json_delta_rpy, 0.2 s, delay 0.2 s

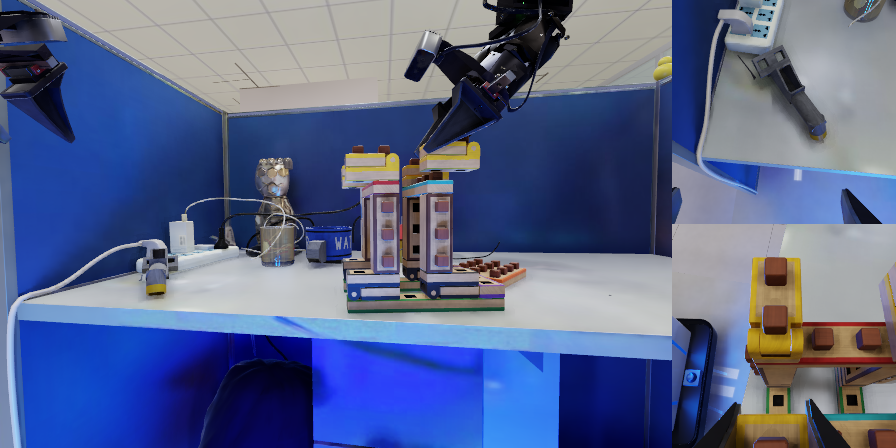R 332 -136 200, -3 72 -70, 100 3 0, 31. L 292 318 216, 76 -5 -65, -7 -100 0, 77. Camera -54 -23 124, 100 1 -4, 1 -100 -1

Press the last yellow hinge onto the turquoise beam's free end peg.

{"right": {"position": {"x": 0.4, "y": 0.0, "z": -1.9}, "rotation": {"roll": 0.0, "pitch": 0.2, "yaw": 0.0}, "grip": 0.20}, "left": {"grip": 0.88}}
